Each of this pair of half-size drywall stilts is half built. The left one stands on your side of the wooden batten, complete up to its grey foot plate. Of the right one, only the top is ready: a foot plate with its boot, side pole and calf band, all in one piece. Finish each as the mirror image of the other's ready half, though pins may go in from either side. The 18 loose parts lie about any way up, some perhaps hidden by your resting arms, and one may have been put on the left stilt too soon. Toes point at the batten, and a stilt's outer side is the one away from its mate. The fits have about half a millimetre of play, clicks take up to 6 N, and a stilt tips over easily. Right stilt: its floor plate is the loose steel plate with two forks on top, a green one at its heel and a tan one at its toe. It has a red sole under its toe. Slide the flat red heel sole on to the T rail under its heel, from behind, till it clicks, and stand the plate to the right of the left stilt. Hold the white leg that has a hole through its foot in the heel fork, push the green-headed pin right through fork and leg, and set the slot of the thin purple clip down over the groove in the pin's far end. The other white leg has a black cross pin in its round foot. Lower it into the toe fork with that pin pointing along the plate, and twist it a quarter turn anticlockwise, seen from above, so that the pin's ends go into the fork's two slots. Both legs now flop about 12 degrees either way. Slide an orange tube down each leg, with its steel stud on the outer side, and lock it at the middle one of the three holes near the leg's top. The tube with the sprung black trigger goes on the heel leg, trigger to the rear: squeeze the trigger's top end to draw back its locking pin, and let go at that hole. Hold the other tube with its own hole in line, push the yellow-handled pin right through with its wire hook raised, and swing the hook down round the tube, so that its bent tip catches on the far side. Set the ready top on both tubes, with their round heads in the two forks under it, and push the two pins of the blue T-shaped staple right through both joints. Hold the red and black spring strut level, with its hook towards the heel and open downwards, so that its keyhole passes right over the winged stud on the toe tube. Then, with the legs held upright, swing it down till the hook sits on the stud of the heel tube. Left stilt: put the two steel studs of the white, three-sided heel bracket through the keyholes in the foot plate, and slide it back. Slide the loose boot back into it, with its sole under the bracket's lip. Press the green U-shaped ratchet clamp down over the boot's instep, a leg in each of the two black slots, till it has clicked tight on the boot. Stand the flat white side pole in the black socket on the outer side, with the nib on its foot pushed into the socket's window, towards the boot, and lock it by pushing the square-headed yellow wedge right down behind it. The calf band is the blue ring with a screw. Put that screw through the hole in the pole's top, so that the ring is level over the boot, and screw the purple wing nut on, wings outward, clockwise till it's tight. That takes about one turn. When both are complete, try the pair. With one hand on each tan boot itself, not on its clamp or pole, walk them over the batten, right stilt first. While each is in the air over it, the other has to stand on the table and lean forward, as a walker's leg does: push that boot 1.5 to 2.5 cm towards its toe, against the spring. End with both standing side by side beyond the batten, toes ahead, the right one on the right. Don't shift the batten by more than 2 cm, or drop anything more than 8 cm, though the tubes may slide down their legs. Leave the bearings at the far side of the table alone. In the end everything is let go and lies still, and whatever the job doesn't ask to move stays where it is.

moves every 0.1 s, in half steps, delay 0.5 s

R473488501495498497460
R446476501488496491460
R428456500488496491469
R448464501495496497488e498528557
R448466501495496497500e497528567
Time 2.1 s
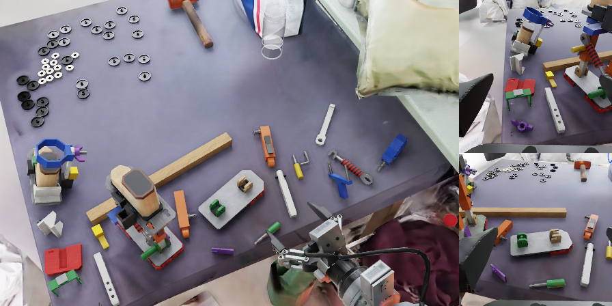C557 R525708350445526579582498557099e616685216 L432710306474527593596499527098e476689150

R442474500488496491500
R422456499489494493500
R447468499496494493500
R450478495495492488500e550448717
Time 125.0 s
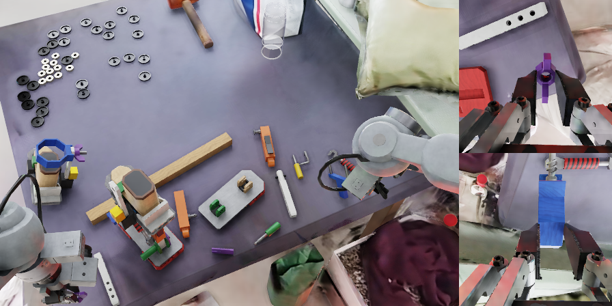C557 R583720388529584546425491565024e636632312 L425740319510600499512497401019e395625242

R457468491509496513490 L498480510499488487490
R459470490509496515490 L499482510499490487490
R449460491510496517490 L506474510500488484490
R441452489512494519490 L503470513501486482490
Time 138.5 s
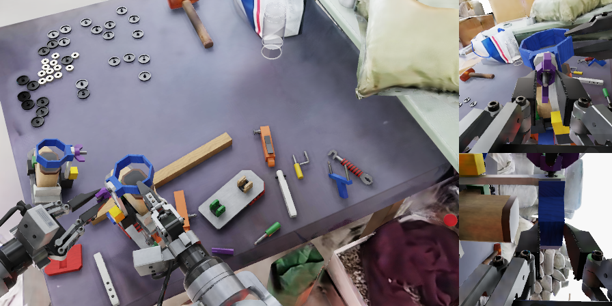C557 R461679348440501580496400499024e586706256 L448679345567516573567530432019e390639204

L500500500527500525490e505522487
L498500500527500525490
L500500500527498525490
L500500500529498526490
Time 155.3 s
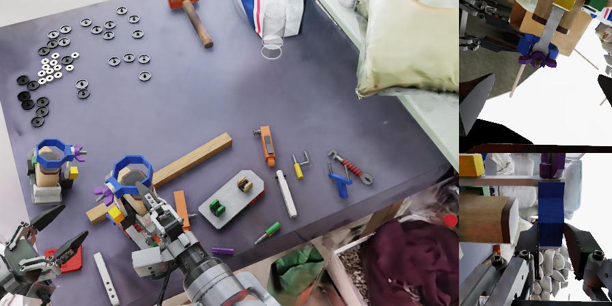C557 R461678348439501579496400498029e587706256 L438682336570490571438541567097e400666198

R549518496485500488512 L494518500491496479500
R558530492479498484500 L488516499488494472500
R550518496485500488500 L494520499491494477500
R552516497485500486500 L494520499491494477500
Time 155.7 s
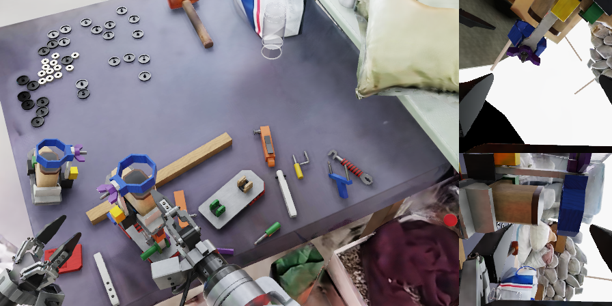C557 R470685343439517577486402511079e594704254 L435686336562480576448561559098e403671196

R558530490480500482500 L489518501490494473500
R550518498485500488500e515494500 L494516499493496480500
R548520498483500487500 L494518499491496477500
R561530497478500482500 L490518499489494470500
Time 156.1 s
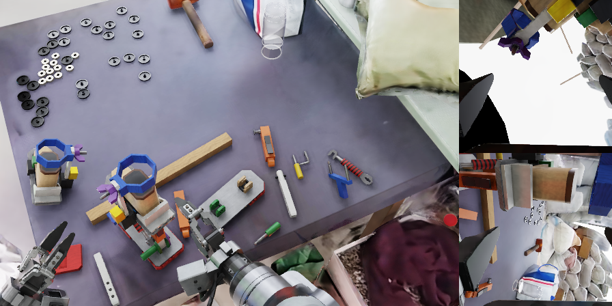C557 R480691341440534573476406524097e600703254 L433690336555475580457573553098e406674195

R545516501486500488500 L498516500493496478500
R542520513485500486500 L498516500492496475500
R548540512476500480500 L489518501489492468500
R546542537477502478500 L492526498488492466500
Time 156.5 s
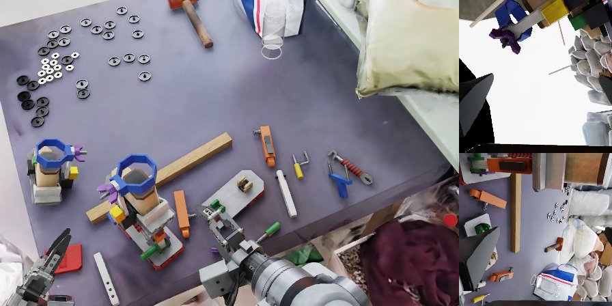C557 R490697339444550566465413536097e604701255 L431693336547471583468582547098e408677194

R536548546474500479500e495486594 L496524499488494464500
R521530538485500488500e511480579 L498512500493496480500
R514528549489502487500 L500510500494498484500
R502540550483500485500 L494512500493496478500
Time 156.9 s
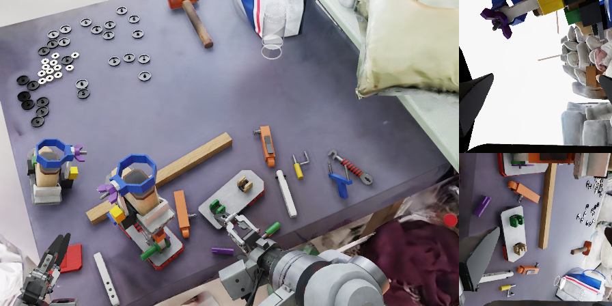C557 R499704337450566556455425548097e605700260 L429697336537468587483590540098e411680192

R504542559483500485500 L496516499494496476500
R507544562484500483500e513438613 L499518498494496476500
R501546562482500483500e498438607 L494516499492496475500
R503546569484500482500 L496518499492496475500
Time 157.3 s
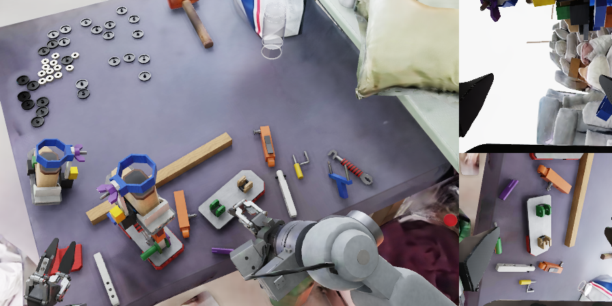C557 R505713343459580544446439558097e605697276 L427702336527469591499595533098e414682189

R500546564484500483500 L498516501492496475500
R501548562482500483500e466450576 L498518501492496475500
R500546564482502483500e462446575 L496516499493496478500
R505546569482502481500 L496518499494494476500
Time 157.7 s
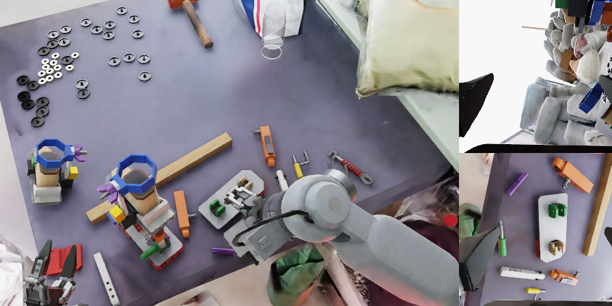C557 R504721352466589532439454564097e605689295 L424705336518470594514595528098e416684188

R502548565482500483500 L496520499492494475500
R501548560479500484500 L498520500492496475500
R503548561480502482500e428452554 L496518501494496476500
R504546565482502481500e417448551 L498518501494496476500
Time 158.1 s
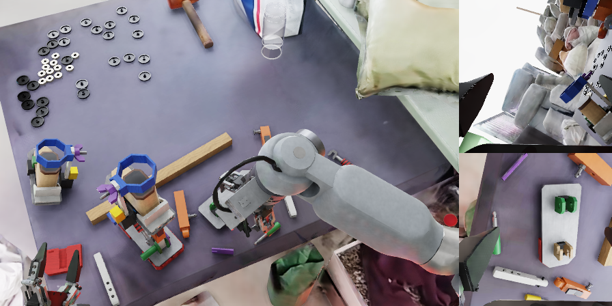C557 R503730363476595520434470569097e599680311 L422710336509474596530593523098e418685186

R504546565482500483500 L498520500492496475500
R508528541490502489500 L494524500491494471500e519512488
R510510517497506495500 L492530500490494466500e523514489
R505502505e509474515 L494534499490492465500
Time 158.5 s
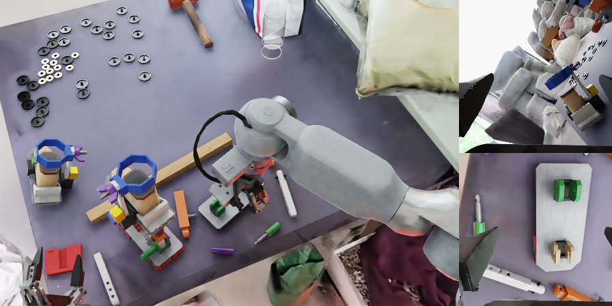C557 R503740375487599505430487571097e587672322 L420715335500479598544588519098e421687184

R501498502e510468519 L490532499488492466500
R508496508 L493534502488494464500
R503498505 L489530501490492465500
R497498503 L492534500488492464500
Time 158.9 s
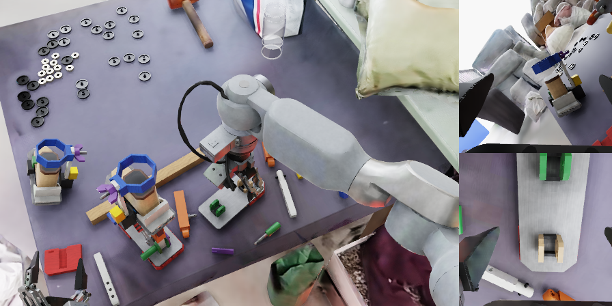C557 R503747384496600496430500571097e573664329 L418721335493486599560578515098e423688182

R497498503e507474514 L494534500488492466500
Re506468516 L489532501490492466500
R508496508 L492532500490492465500
R505498505 L490534499488492464500
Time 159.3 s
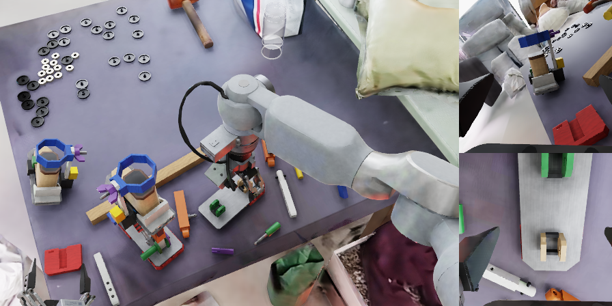C557 R503747384497600496430501572097e574661331 L415729335484498599578561513098e426690181

L491532502488494464500
Re504476509 L491528502489494468500
Re505472512 L491522502492494475500
R506498508 L495516505495496478500
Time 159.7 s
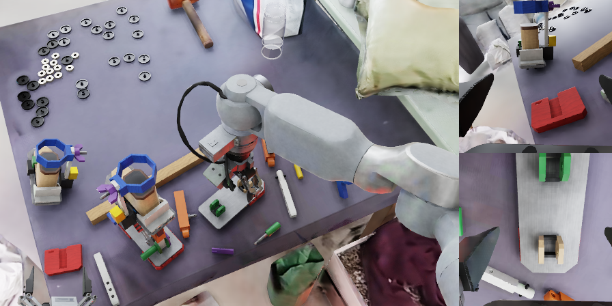C557 R503747384496600496430501571097e575657333 L413737335479512597590540514098e428691180

R503498503 L497506503497498487500
L496508501498496491500
R501498504e502478509 L498510501497496489500
R499498504e501474511 L498512501495498486500
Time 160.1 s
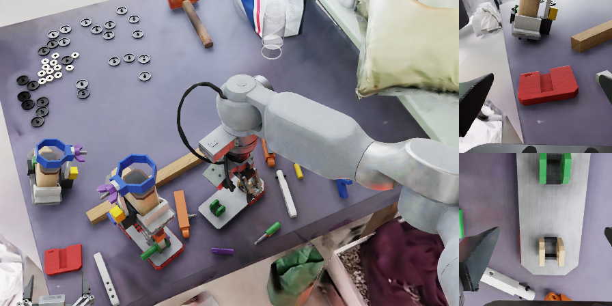C557 R502747383496600495430500571097e575655333 L410745334479526594597519517098e429692180

R506496508 L493510502497498487500
R505498505 L493510502497496487500
R501498504 L496510501496496491500
R499498504
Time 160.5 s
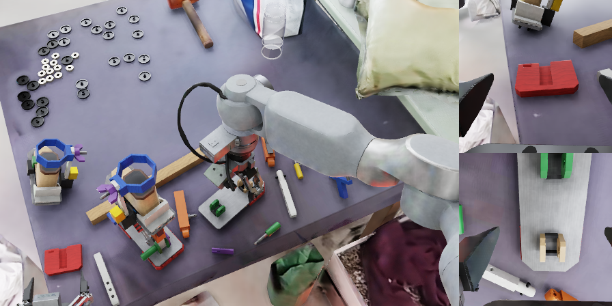C557 R503747384497600496430501571097e575654334 L409747334479530593598511518098e429692181

R500498502e500486506 L501496504
R500498502e500484506 L501496504
R503498505 L501496502
hold
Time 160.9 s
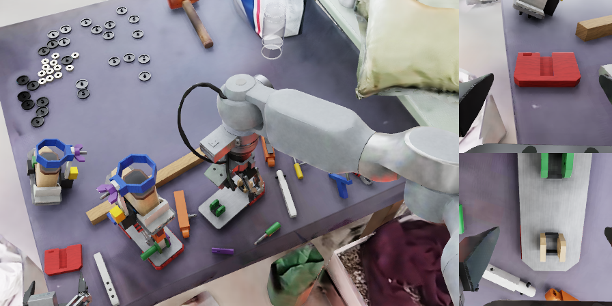C557 R503747384497600496430501571097e576650335 L408751334480535591598501521098e430693182

hold
L501496502
L501496502
L501498502
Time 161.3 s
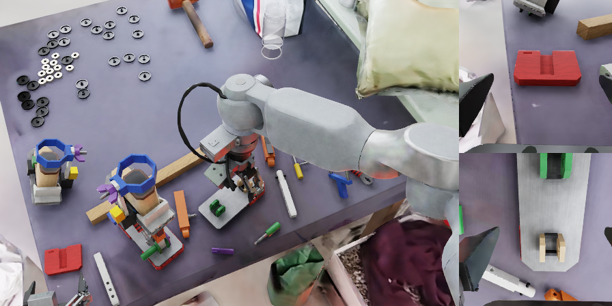C557 R503747384496600496430501572097e576649336 L408751334480536591598500521098e430693182

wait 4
L499516510
L499528518
L501528513
L497520512
L496514517
L497512520
L497510512
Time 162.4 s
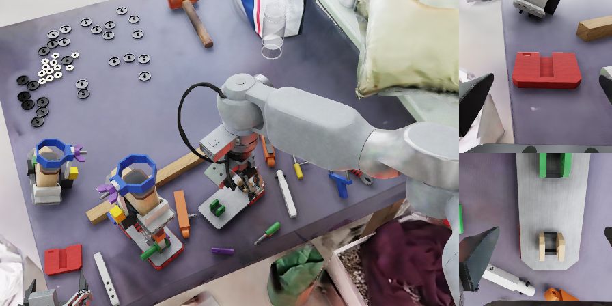C557 R503747384496600496430500572097e576649336 L408752336480535591598500521098e430694183

L498508508
L498508510
L498506514
L498508514
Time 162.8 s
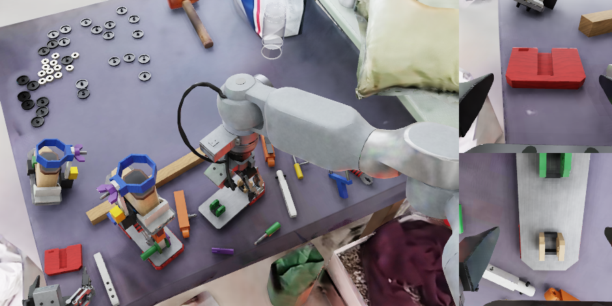C557 R503747384496600496430500572097e576649336 L408755339480536591598500521098e432696188

L499506510
L500506502500502500468
L500502500500502500468
L499502498500502500477
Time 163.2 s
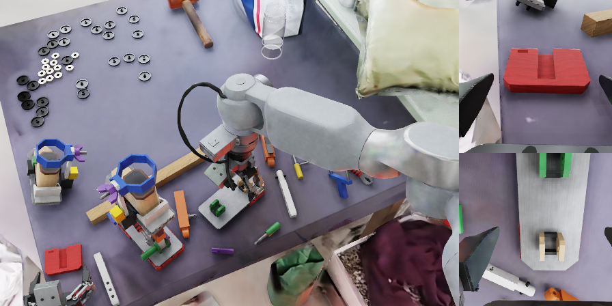C557 R503747384496600496430500572097e576649336 L407757342480536591598500521098e432697190

L498502500500500500488
L498502500500500502488
L498502500500500502488
hold
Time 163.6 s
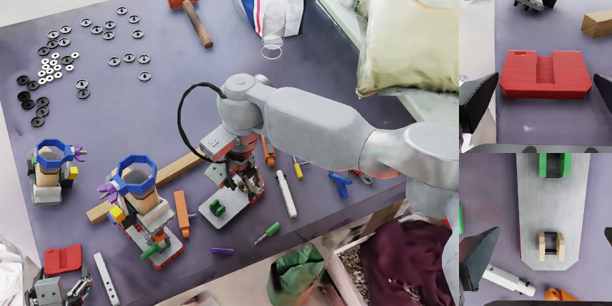C557 R503747384496600496430500572097e576649336 L407757343481535591598500521085e432697192

hold
hold
hold
R500516502 L500476498
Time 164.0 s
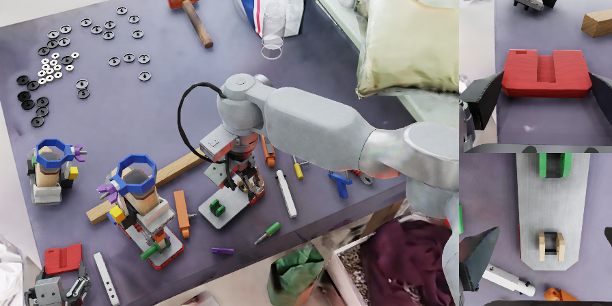C557 R503747384496600496430500572097e575649336 L407758343481535592598500521079e432697192

R500528502 L500456498
R502534499 L500446502
R505524497 L501466502
R504524499 L502488500
R502526499e489494501
R503528497e489494501
R508518502
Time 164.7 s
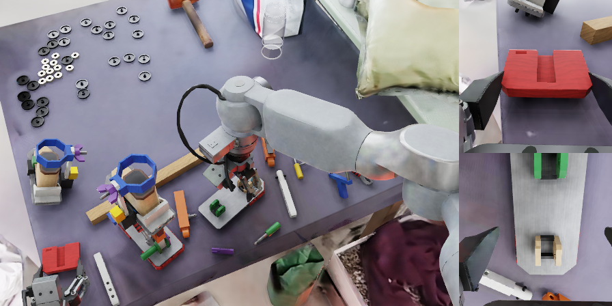C557 R502749385496600496430500572097e574650336 L407753343481536591598501521079e431696191

R504514501
R502516499
R503520495
R503520495
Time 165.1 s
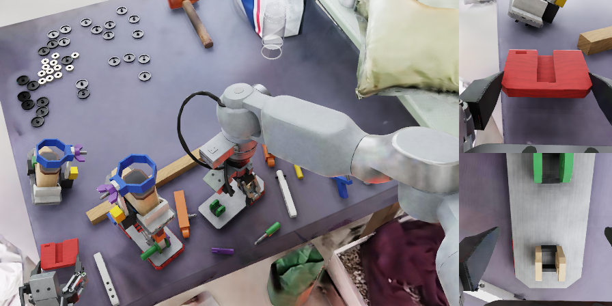C557 R502754384496600496431500572097e573651335 L407750344481535592598500520079e430695190

R503518497
R503512497500498500466
R505506497500498500466e497492503
R505504497499500498474e497492503
